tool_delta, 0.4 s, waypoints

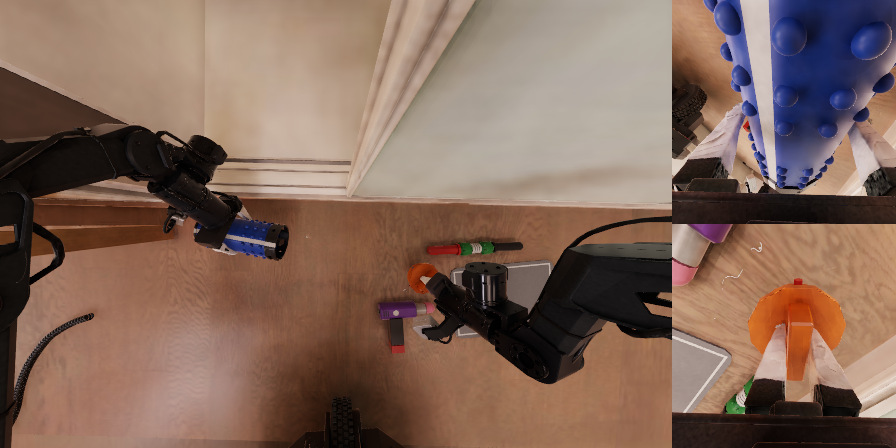R 234 512 -165, -18 98 9, -68 -19 71, 15. L -222 468 -39, 19 84 -50, 19 47 86, 76. Camera 605, 0 100 -3, 100 0 0

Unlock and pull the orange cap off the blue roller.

R478447515519492507485 L500500500500500500460
